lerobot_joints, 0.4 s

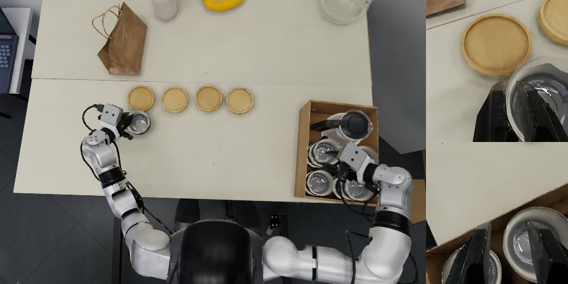R joints -89 -110 104 14 69 -6 74, 235 -291 170, 36 61 -71, 86 -51 -1, 25. L joints -38 37 23 26 16 38 -64, 372 290 60, 71 -30 -64, -38 -93 2, 9. Camera 142 1 896, 18 2 -98, 3 -100 -1
{"right_j1.pos": -89.1, "right_j2.pos": -110.1, "right_j3.pos": 103.9, "right_j4.pos": 14.5, "right_j5.pos": 69.2, "right_j6.pos": -5.6, "right_j7.pos": 73.8, "right_grip.pos": 31, "left_j1.pos": -37.5, "left_j2.pos": 36.9, "left_j3.pos": 23.5, "left_j4.pos": 26.3, "left_j5.pos": 16.3, "left_j6.pos": 38.1, "left_j7.pos": -64.2, "left_grip.pos": 11}

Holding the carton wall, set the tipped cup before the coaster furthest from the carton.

{"right_j1.pos": -89.2, "right_j2.pos": -110.0, "right_j3.pos": 103.8, "right_j4.pos": 14.6, "right_j5.pos": 69.8, "right_j6.pos": -5.6, "right_j7.pos": 73.8, "right_grip.pos": 33, "left_j1.pos": -38.3, "left_j2.pos": 37.1, "left_j3.pos": 23.2, "left_j4.pos": 26.5, "left_j5.pos": 16.4, "left_j6.pos": 38.0, "left_j7.pos": -63.8, "left_grip.pos": 2}
